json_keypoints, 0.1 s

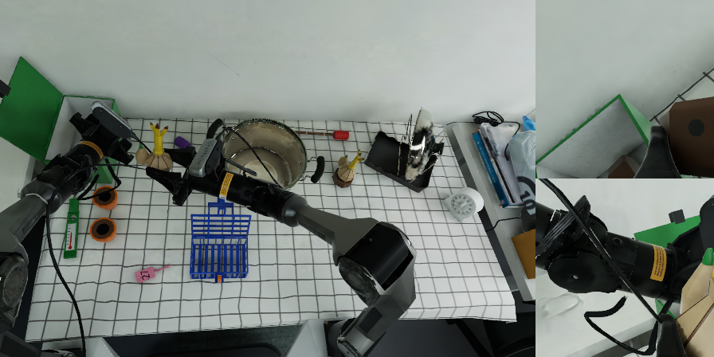R 345 98 256, 38 93 -3, 91 -37 -19, 46. L 495 210 167, 84 -19 -50, -47 -73 -51, 54. Camera -1 12 864, 44 -19 -88, -10 -98 16
{"right": {"points": [299.9, -13.1, 259.4, 315.0, 110.4, 262.4, 375.1, 85.5, 249.5]}, "left": {"points": [393.6, 233.0, 227.1, 477.7, 183.4, 148.1, 512.0, 236.8, 185.4]}}

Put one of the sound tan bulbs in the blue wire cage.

{"right": {"points": [316.7, -6.1, 248.5, 351.3, 109.0, 240.9, 370.0, 101.5, 239.5]}, "left": {"points": [427.4, 247.7, 234.8, 520.7, 226.6, 160.4, 535.4, 249.7, 179.9]}}
